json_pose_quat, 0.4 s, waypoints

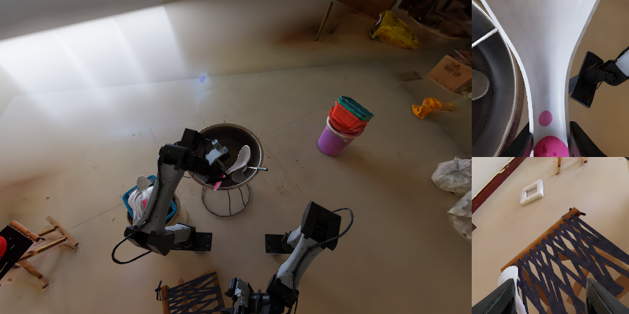R -214 39 499, -5 90 -42, 87 -17 -46, 51. L 190 56 696, 4 -74 -67, -83 -40 40, 24. Camera -133 8 1352, 52 2 -85, 3 -100 0
{"right": {"position": [-0.214, 0.039, 0.499], "rotation": [0.473, -0.722, -0.436, -0.253], "gripper": 0.051}, "left": {"position": [0.190, 0.056, 0.696], "rotation": [0.352, 0.811, -0.419, 0.206], "gripper": 0.024}}

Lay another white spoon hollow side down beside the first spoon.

{"right": {"position": [-0.139, 0.014, 0.567], "rotation": [0.587, -0.711, -0.273, -0.273], "gripper": 0.052}, "left": {"position": [0.154, 0.037, 0.720], "rotation": [0.461, 0.810, -0.319, 0.172], "gripper": 0.000}}
